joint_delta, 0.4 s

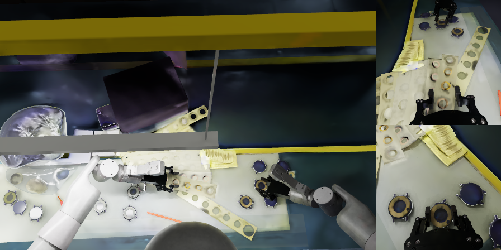R joints -15 81 -29 -104 44 1 25, 319 -274 33, 39 58 -72, 82 -57 -1, 39. L joints -20 44 42 -92 -18 8 -60, 345 53 81, -1 -84 -55, -100 2 0, 39. Camera 79 12 1181, 40 -2 -92, -5 -100 0

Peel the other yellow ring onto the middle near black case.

R510480498510486511506489 L500500500500500500500499
